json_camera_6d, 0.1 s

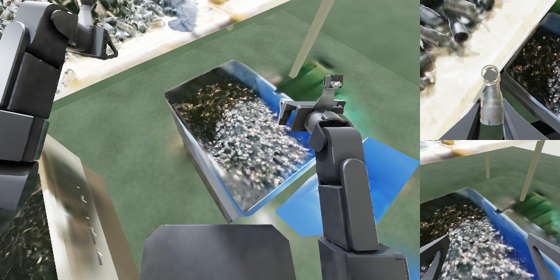R 245 -101 503, -2 -62 79, 100 0 3, 99. L -279 -246 525, 19 -10 98, 96 22 -17, 24. Base. Camera 381, -1 -50 -87
{"right": {"position": [0.245, -0.101, 0.503], "rotation": [0.013, -0.786, -0.618, 1.000, -0.005, 0.027], "gripper": 0.099}, "left": {"position": [-0.279, -0.246, 0.525], "rotation": [0.197, -0.971, -0.135, 0.962, 0.218, -0.166], "gripper": 0.024}, "base": [0.000, 0.000, 0.000]}

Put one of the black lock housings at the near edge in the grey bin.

{"right": {"position": [0.245, -0.101, 0.503], "rotation": [0.013, -0.786, -0.618, 1.000, -0.004, 0.027], "gripper": 0.100}, "left": {"position": [-0.291, -0.251, 0.505], "rotation": [0.207, -0.966, -0.157, 0.963, 0.229, -0.143], "gripper": 0.000}, "base": [0.000, 0.000, 0.000]}
